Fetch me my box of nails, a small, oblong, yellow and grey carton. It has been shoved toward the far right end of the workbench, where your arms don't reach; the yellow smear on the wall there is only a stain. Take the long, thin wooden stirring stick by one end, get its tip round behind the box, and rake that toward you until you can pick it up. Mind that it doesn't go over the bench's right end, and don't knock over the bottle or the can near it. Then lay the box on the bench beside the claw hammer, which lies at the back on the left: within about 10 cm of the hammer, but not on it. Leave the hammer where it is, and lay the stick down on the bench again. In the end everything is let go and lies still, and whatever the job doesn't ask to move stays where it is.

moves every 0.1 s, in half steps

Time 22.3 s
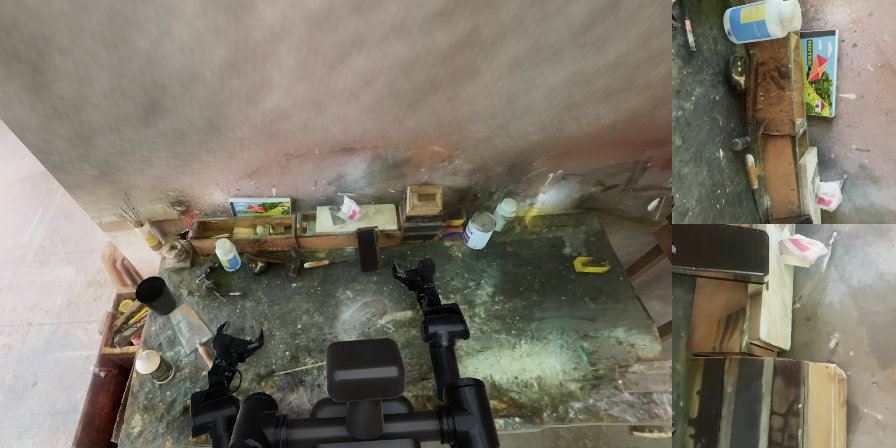C555 R559801425480528594598502520107e580798291 L424801367522528594597501477107e440787235

R489504481494488498493
R479510462488476497493
R473512442485464493483
R468516427481458490487e593474491
R468518423481454486480e601466496
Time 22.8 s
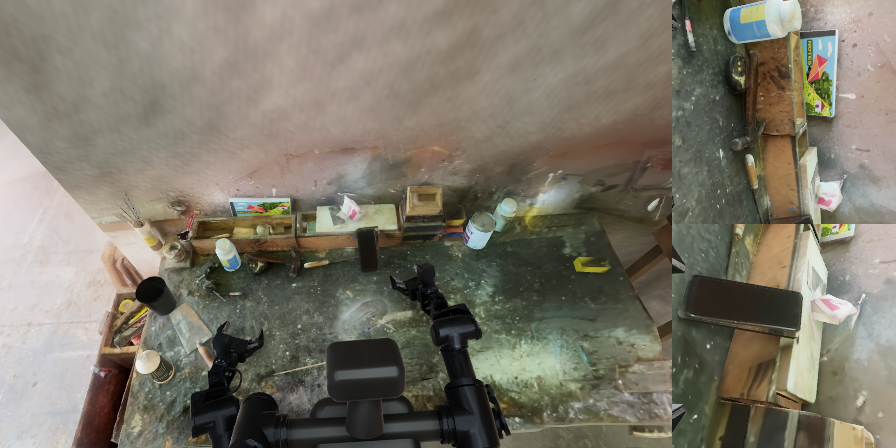C555 R552804412457541581589503546089e593795290 L424801367522528594597501477107e440787235

R468520421481452482487
R466520421481452482481
R464520421483452483488
R464520423485452481483
R462520421486452479488
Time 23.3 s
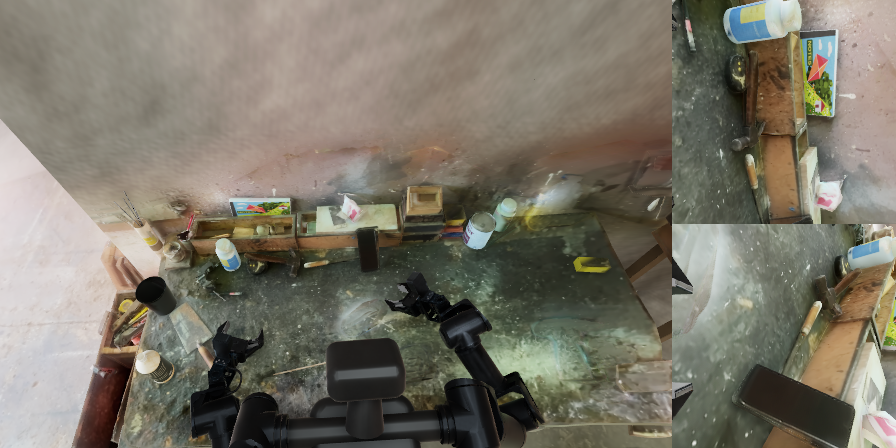C555 R542810392436559549562502579063e611785293 L424801367522528594597501477107e440787235

R462520423488452477484
R464520423490450477490
R464522423492450475486
R464522425496452476491
R462520423498452476488
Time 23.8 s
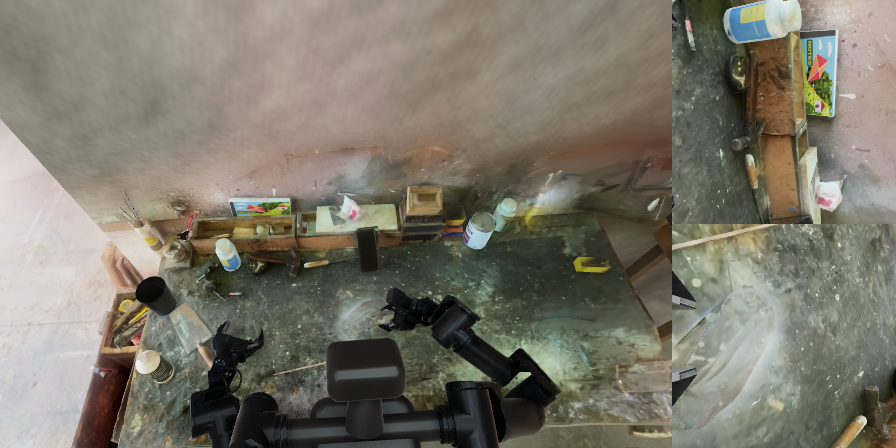C555 R533816371436576515523501597043e620775303 L424801367522528594597501477107e440787235

R462522421498450476492
R462522423500450476491
R462522425502450476494
R467518437504458480494
R472514450503466484500
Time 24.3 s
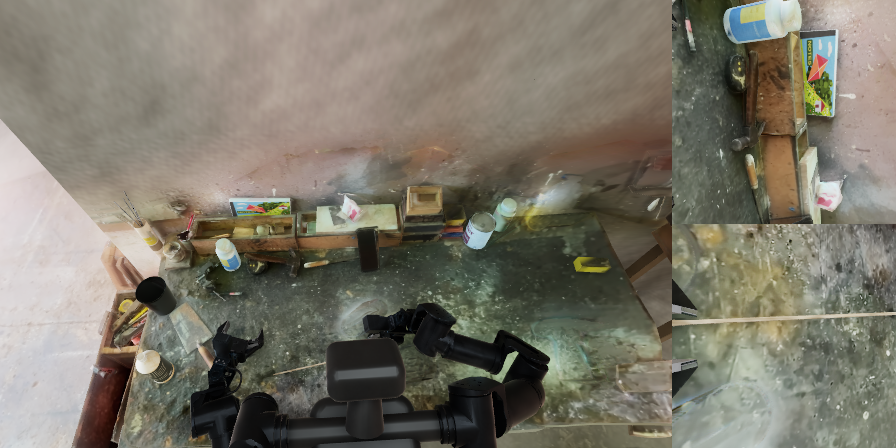C555 R525823353451587492484500599032e619770314 L424801367522528594597501477107e440787235

R484506473503482492500
R491500491500494498500
hold
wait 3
R502504496
R504508494
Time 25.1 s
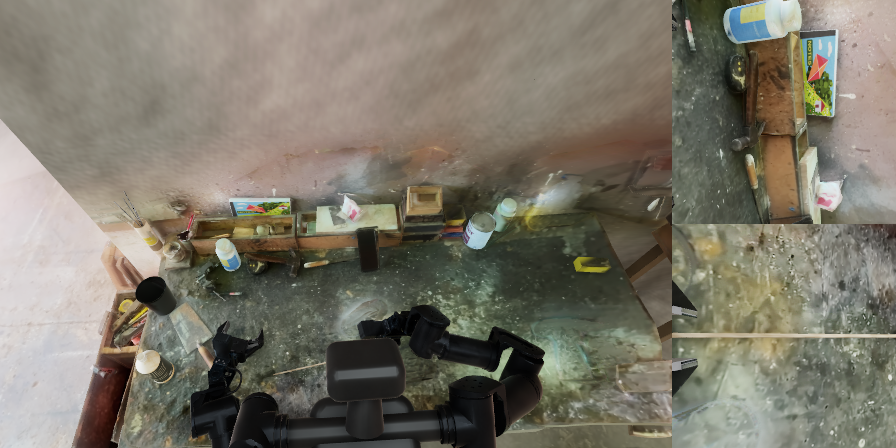C555 R523823351454588490479500598031e618769317 L424801367522528594597501477107e440787235

R505512492
R502514494
R502516496
R502512498
R502514500
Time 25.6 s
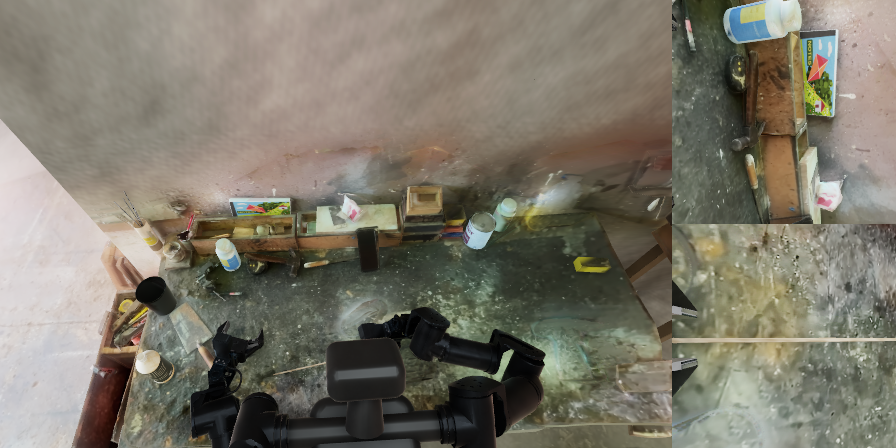C555 R524826350454588490479500598031e618770316 L424801367522528594597501477107e440787235

R502516500
R502514500
R500512498
R500514500
R500512498
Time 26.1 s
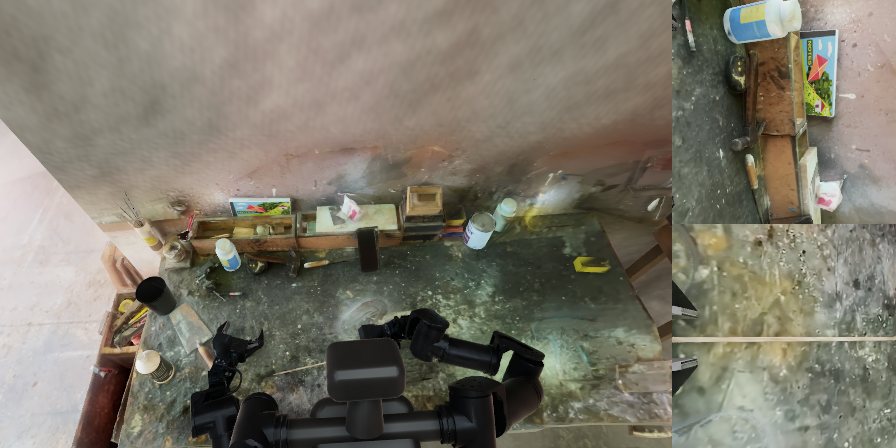C555 R524829350454588490479500598031e618770315 L424801367522528594597501477107e440787235

R500514500
R498514500
R500514498
R500514498
R502518498
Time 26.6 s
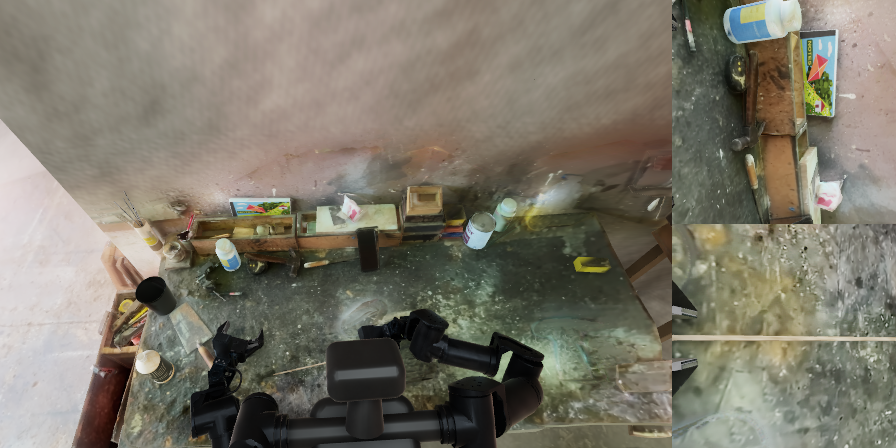C555 R523831350453588490478500598031e618771314 L424801367522528594597501477107e440787235

R500500500500500500500
R500500500
hold
hold
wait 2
R500500500500500500469
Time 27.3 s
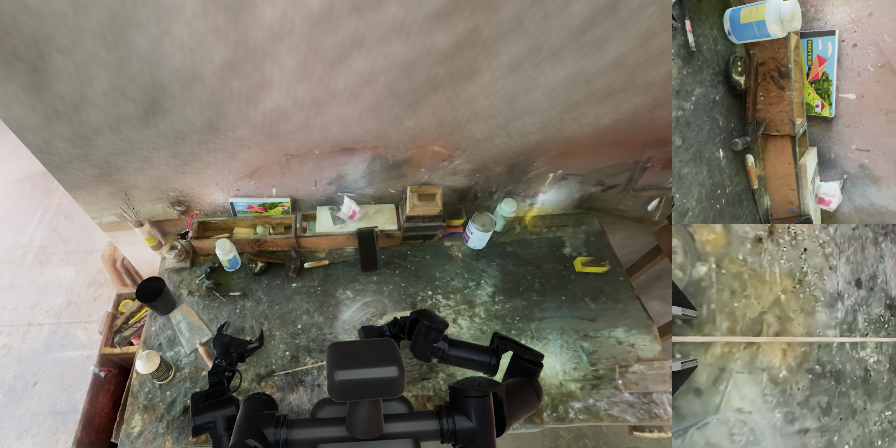C555 R523830350453588490478500598025e618771314 L424801367522528594597501477107e440787235

R500500500500500500469
R500500500500500500480
hold
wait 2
R524482504
R546464508500502498496
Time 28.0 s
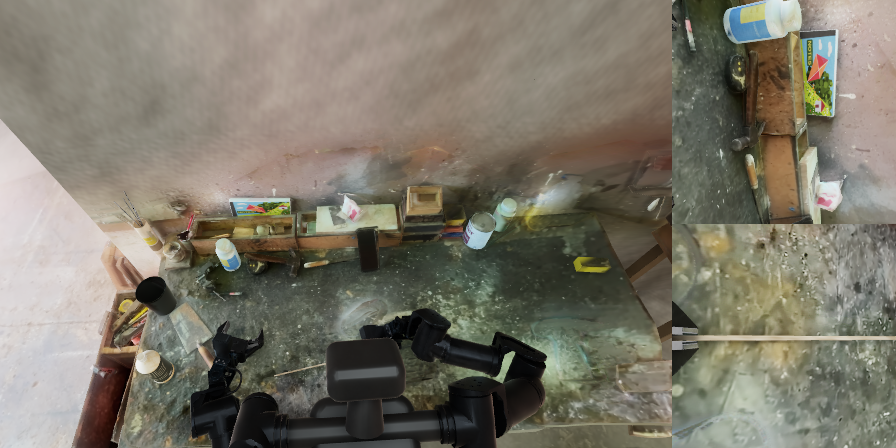C555 R526828350453588489478500598005e621768313 L424801367522528594597501477107e440787235

R587460511500516498496
R612464505500526498496
R641476499500536496496
R649482490500542498496
R660486487500546496496
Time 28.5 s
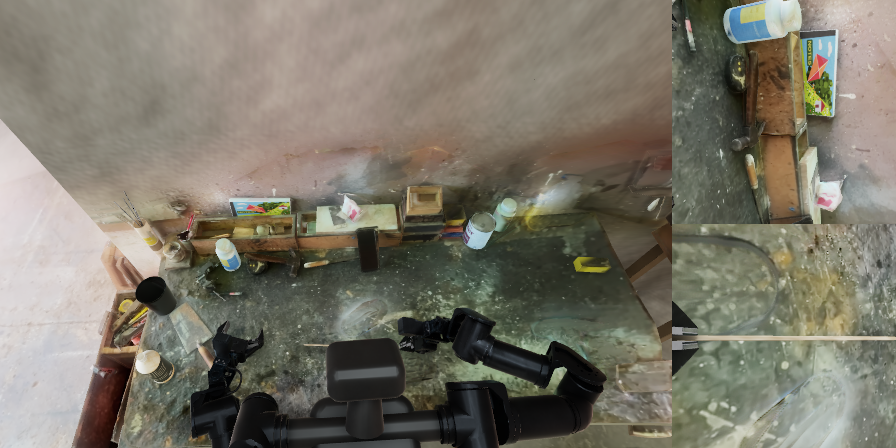C555 R554819351450586504507499600005e637744298 L424801367522528594597501477107e440787235

R664490485498544494496
R670494485497544492496
R678496488495548490496
R671496491497552490496
R662492503503554492496
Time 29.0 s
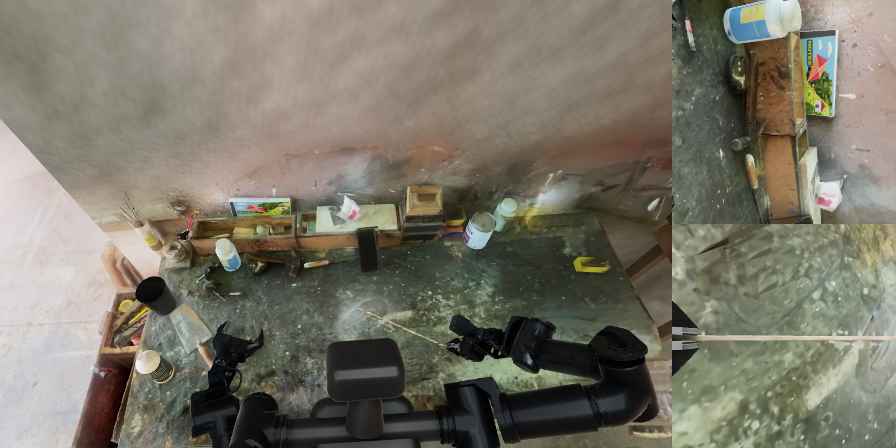C555 R591816349458587523547499588005e638699293 L424801367522528594597501477107e440787235

R648492510503554492496
R641494513503554492496
R629492518504552494496
R627494518507552492496
R623496522507552492496
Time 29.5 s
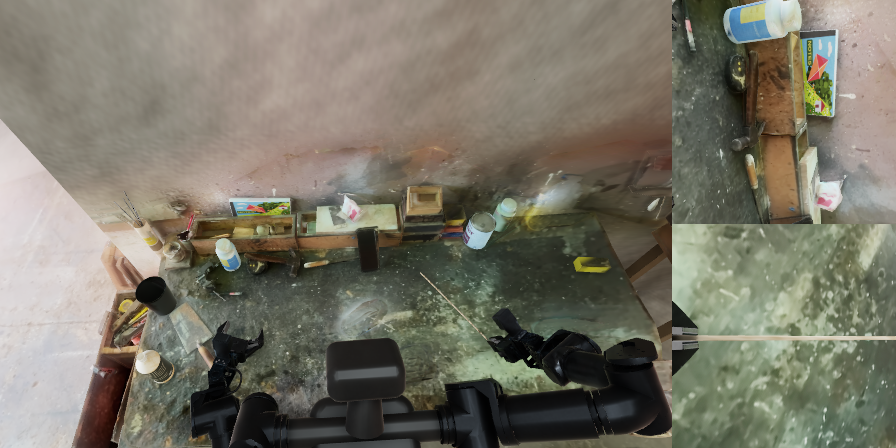C555 R624815353478588542582494556004e636692287 L424801367522528594597501477107e440787235

R617498521505552492496
R613498523503552490496
R606500524503550492496
R604500528503550492496
R602500530503552490496
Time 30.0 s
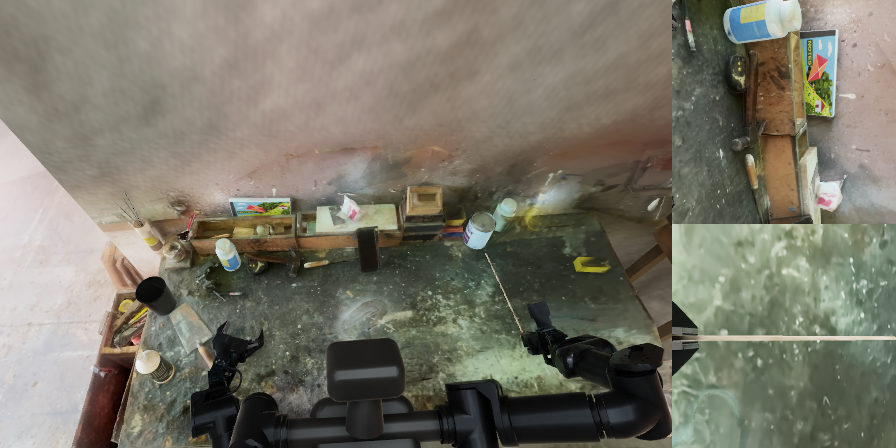C555 R652815358507588547598486512004e638696286 L424801367522528594597501477107e440787235

R598500534503550490496
R596500534501550490496
R593500535501550490496
R591502537501550492496
R593504535499550492496
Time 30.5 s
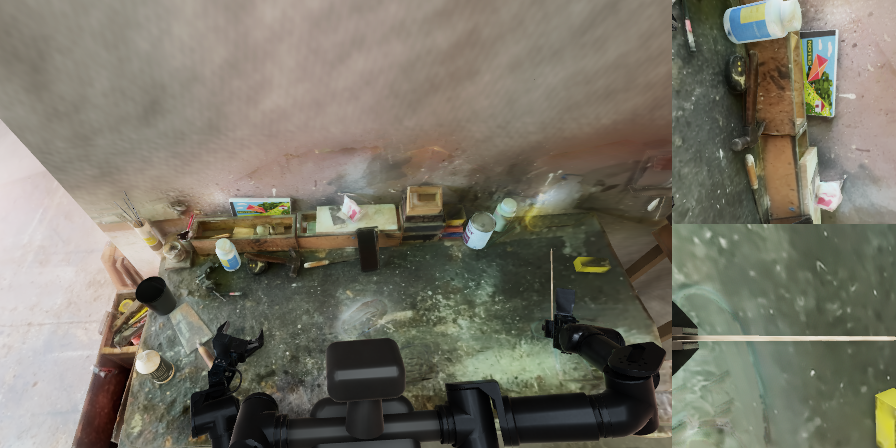C555 R677815365535586537592477467004e641708290 L424801367522528594597501477107e440787235

R593504535499550492496
R591504535499552492496
R590506533498552494496
R574506532500544498496
R556506532502538500496
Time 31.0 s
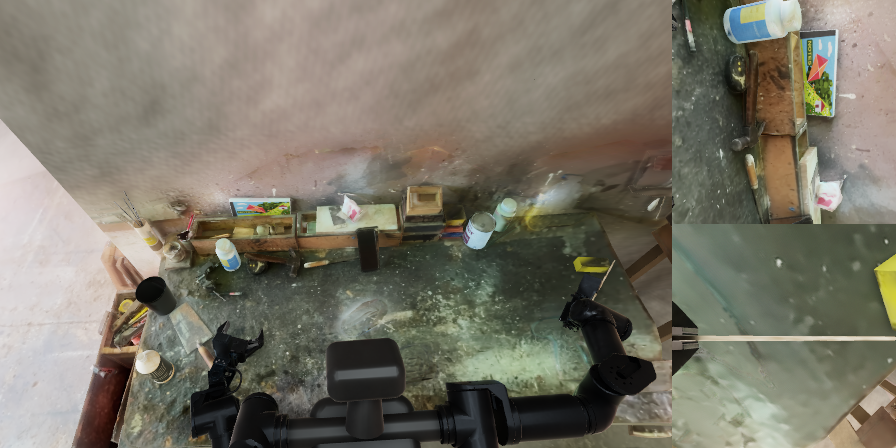C555 R701816370554583513568466435004e641733297 L424801367522528594597501477107e440787235

R522502530506522502496
R494498528508508505496
R499496508
hold
hold
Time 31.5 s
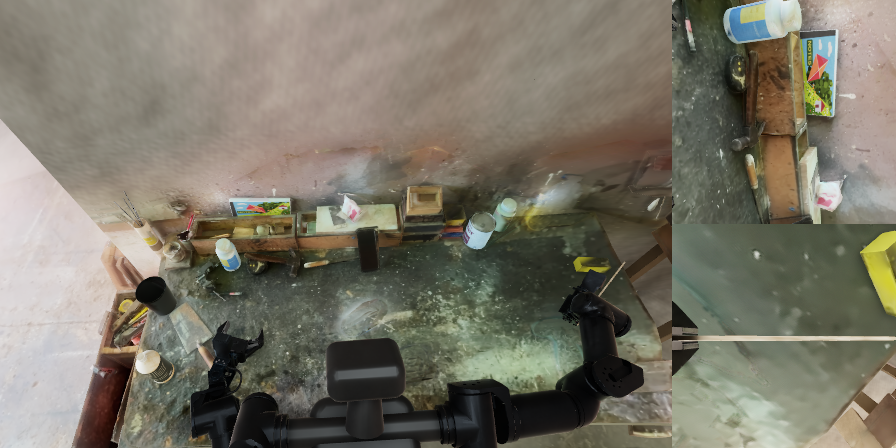C555 R702816373553584512564469430004e639740303 L424801367522528594597501477107e440787235

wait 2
R508524499496498496496
R516546497493496491496
R507558509493494491496
R504552520495490492496
R497530532498488498496
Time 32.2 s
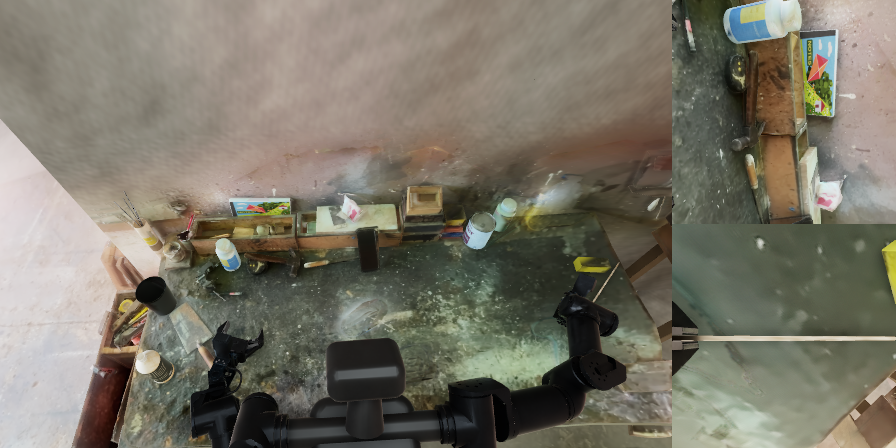C555 R705827375559580511566460436004e635746308 L424801367522528594597501477107e440787235

R493510534500488502496
R495496536504486502496
R495498536504484502496
R499500532504478502496
R502500530504474504496
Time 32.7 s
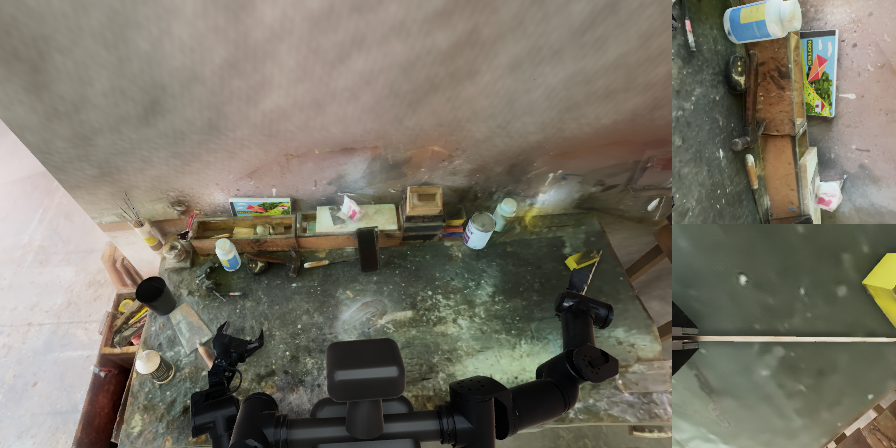C555 R704827383554581521576463447004e634747312 L424801367522528594597501477107e440787235

R506498523504470506496
R509496519504466506496
R507496511504466506496
R504500504503466508496
R500500496503466510496
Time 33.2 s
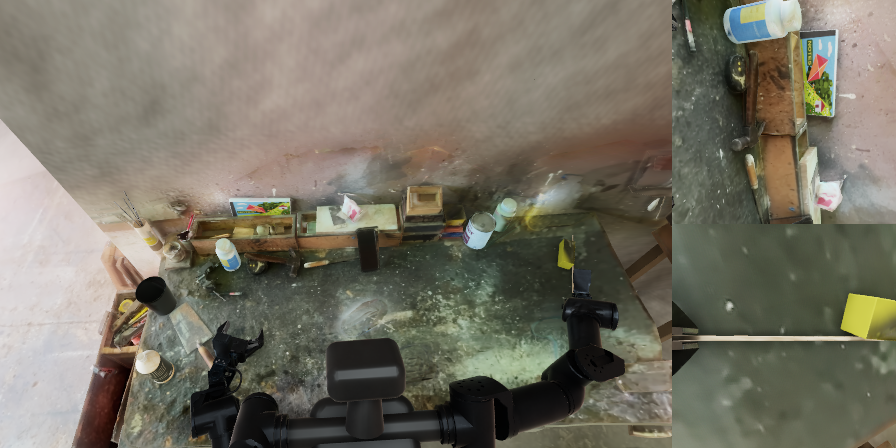C555 R704827388538584540592472472004e635745309 L424801367522528594597501477107e440787235

R499502488501466510496
R498502480499470508496
R496504478499472508496
R492504475499472508496
R490504475499474508496
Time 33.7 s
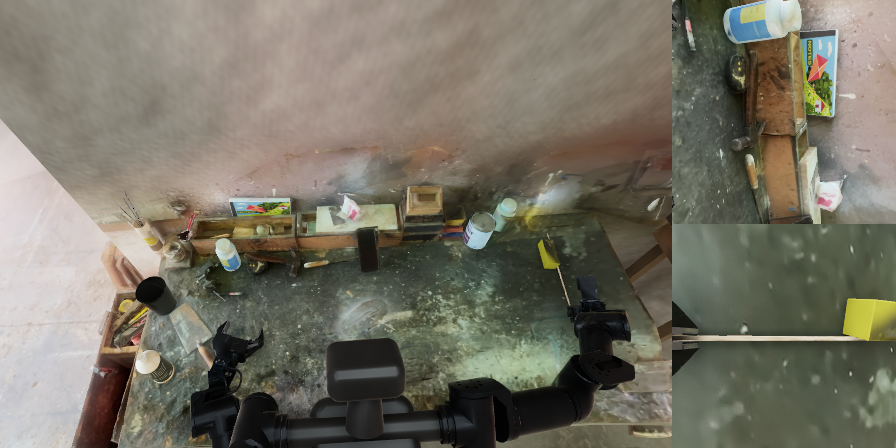C555 R702827385518585549598481497004e638743304 L424801367522528594597501477107e440787235

R488504473497478508496
R486504473497480510496
R480502472497480510496
R478502470497482508496
R472504470495484508496
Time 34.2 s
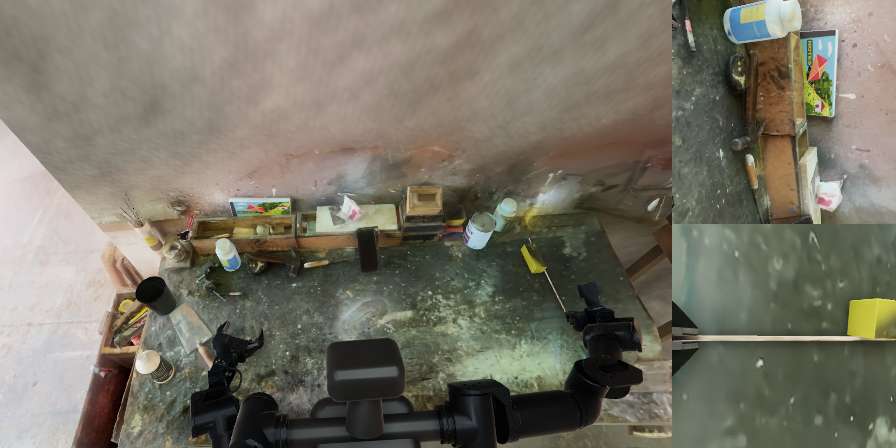C555 R697827379502586550598489515004e640740300 L424801367522528594597501477107e440787235

R466506467495484508496
R459504467497488508496
R455504462495490508496
R449506456494492506496
R443506455494494504496
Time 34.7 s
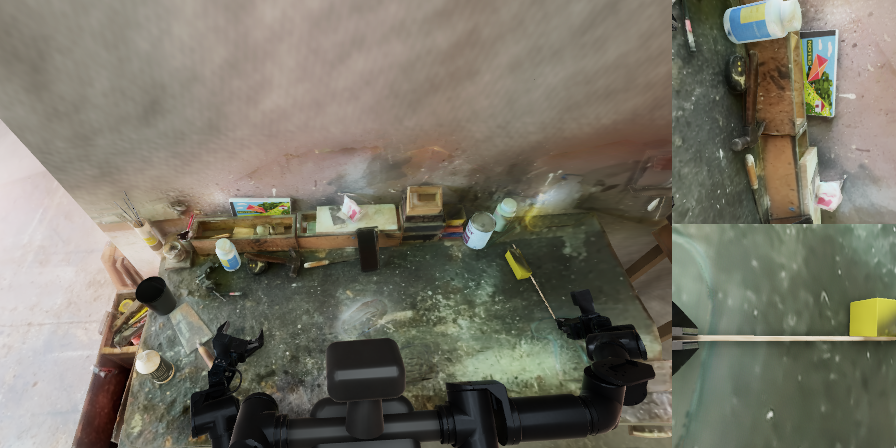C555 R685826373492586550597496522004e642730294 L424801367522528594597501477107e440787235

R440506453494494504496
R438506453496496504496
R437506455496498504496
R439504455496498504496
R464502473
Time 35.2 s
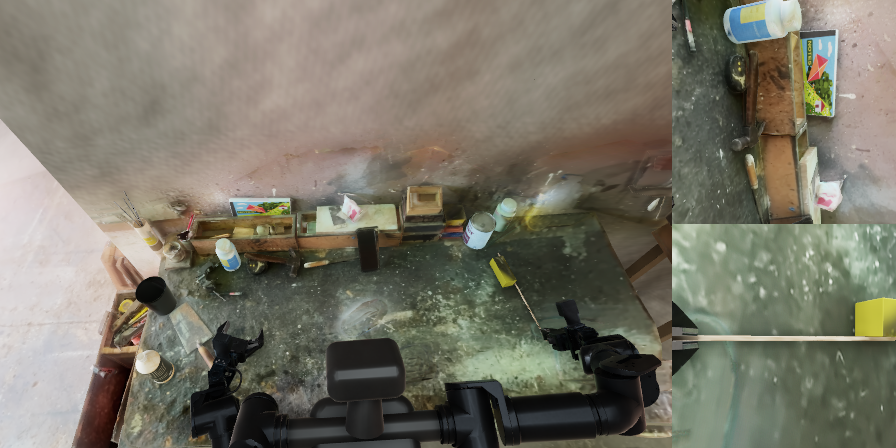C555 R671827364488587548597500524004e643717290 L424801367522528594597501477107e440787235

R487502485
R502504496498506500496
R506508498498512500496
R510508503500518500496
R510508505500520500496
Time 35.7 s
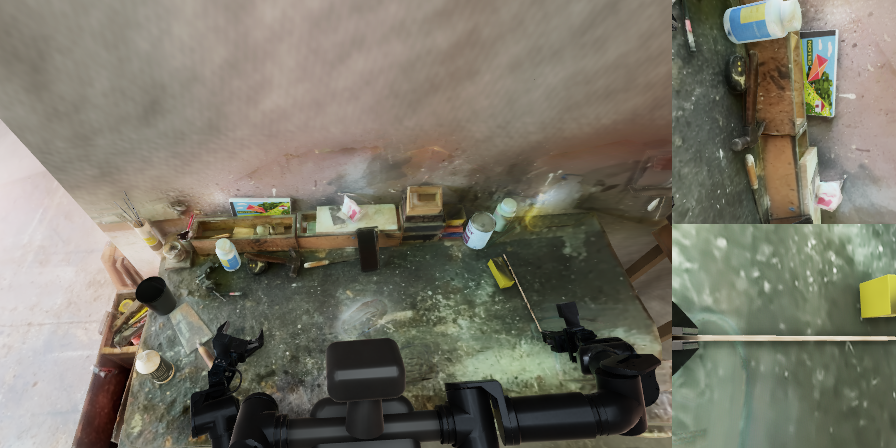C555 R672828363493587548599500515004e643716290 L424801367522528594597501477107e440787235

R506510502500514500496
R502512504500508502496
R500508502
hold
hold
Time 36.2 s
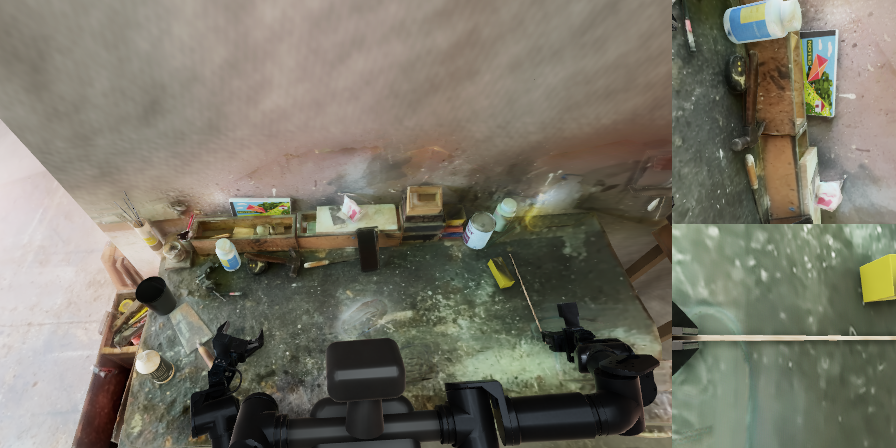C555 R673830364495588548600500509004e643718290 L424801367522528594597501477107e440787235

hold
R500502500500500500516
R500502500500500500516
R498502500500500500513
R498500498
hold
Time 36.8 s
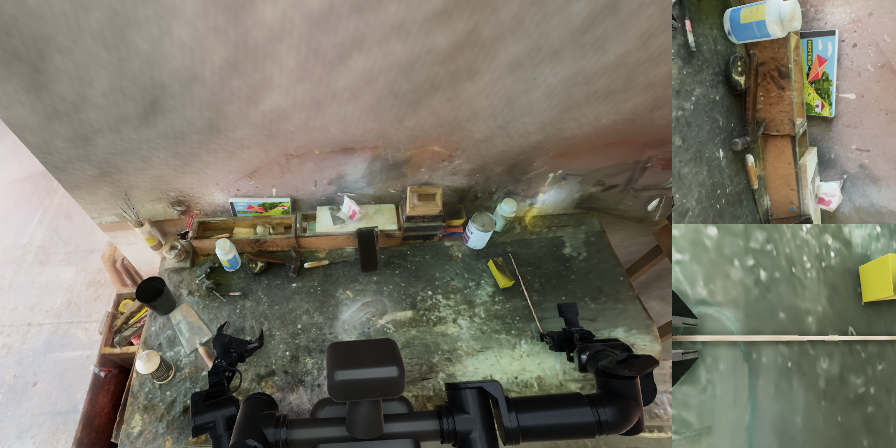C555 R673830364495587548600500509019e643718290 L424801367522528594597501477107e440787235

hold
hold
R497476514502500500514
R494452528504500500514
R478446573518494499526
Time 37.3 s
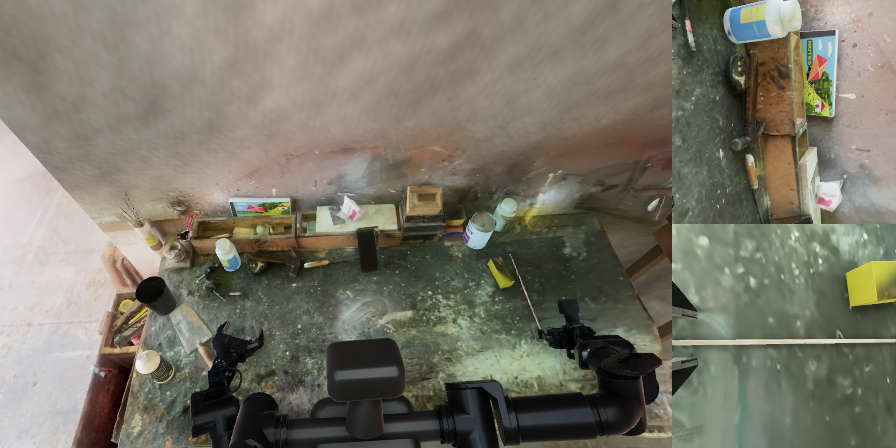C555 R671825367495586550600500510033e643717290 L424801367522528594597501477107e440787235

R462454601528490500519
R444470620534490505526
R442476626538490507517
R442478628538488507525
R444480624536488507517
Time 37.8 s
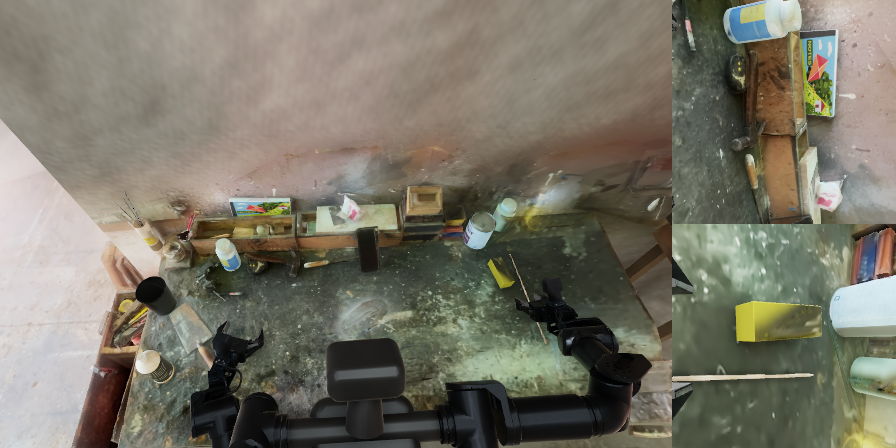C555 R659819396486568572598499520070e643727293 L424801367522528594597501477107e440787235

R454480603531492509518
R463484581525494508510
R482490545512498503506
R494492520
R504494504
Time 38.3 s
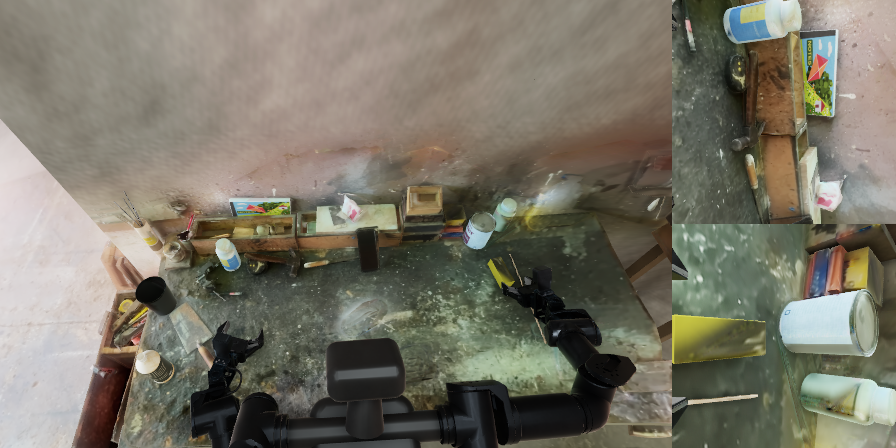C555 R653817409481558579597500523084e641739297 L424801367522528594597501477107e440787235

R502496502
R502496502
R502496502
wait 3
R499514510502498500496
R498530520
R492540525502498502491
R492540529502498502493
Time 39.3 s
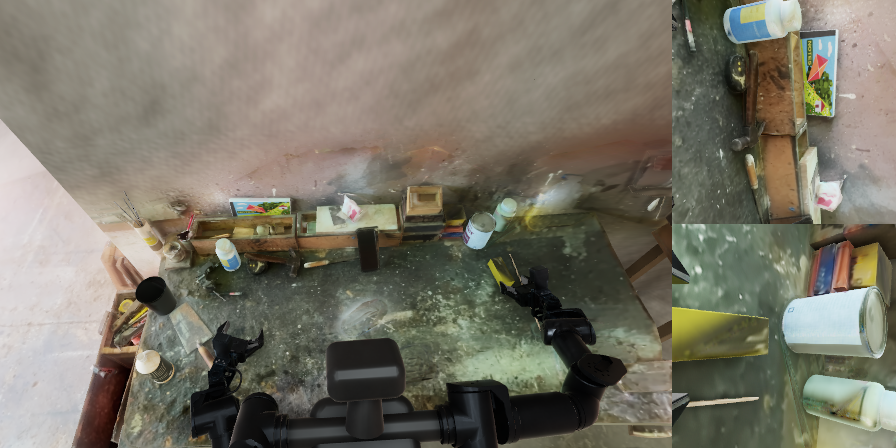C555 R653822412480557580597499525077e638745300 L424801367522528594597501477107e440787235

R492536525500500502491
R492530523500502502494
R495516516502500502460
R496506506500500502460
R498500502500500500460
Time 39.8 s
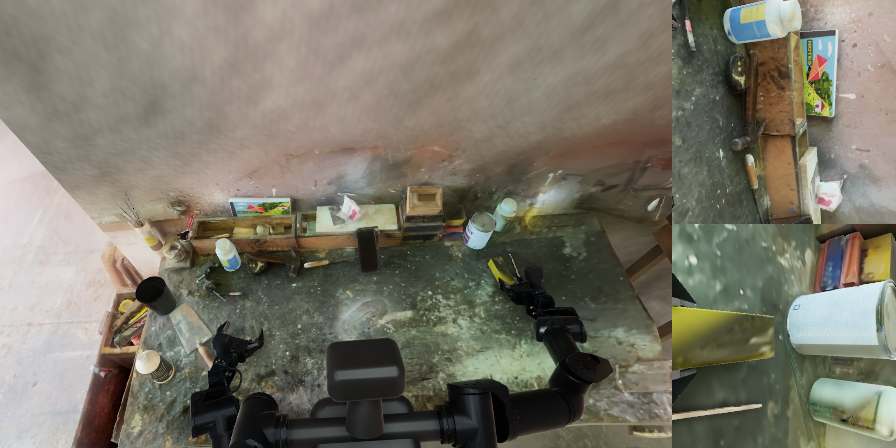C555 R652827416480557580597500525042e635751304 L424801367522528594597501477107e440787235

R498500500500500500460
R498500500500500500460
R498500500500500500460
R500500500500500500460
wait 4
R487476489
